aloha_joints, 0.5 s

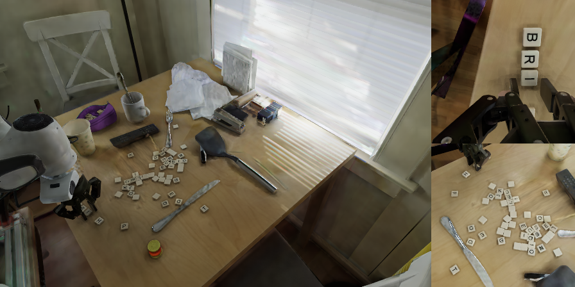R joints 42 21 9 -164 40 187 74, 234 203 16, 0 0 -100, 89 46 0, 32. Camera 352 -373 732, 33 63 -70, 88 -48 -1
[0.725, 0.366, 0.158, -2.866, 0.698, 3.256, 1.293, 0.36]

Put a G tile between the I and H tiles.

[0.786, 0.288, 0.074, -2.910, 0.545, 3.215, 1.078, 0.30]
